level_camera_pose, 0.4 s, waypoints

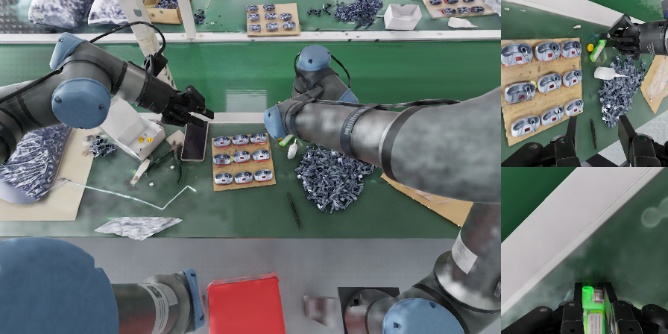R 147 744 509, -1 100 -1, 74 1 -67, 21. L -126 535 404, 71 71 5, 70 -71 6, 39. Camera 759, -1 90 44, 100 1 0
R537686377499600499574501433021 L469634351571571505570429506039

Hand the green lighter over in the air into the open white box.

R516666372464593505586535463000 L469634351571571505570429506040
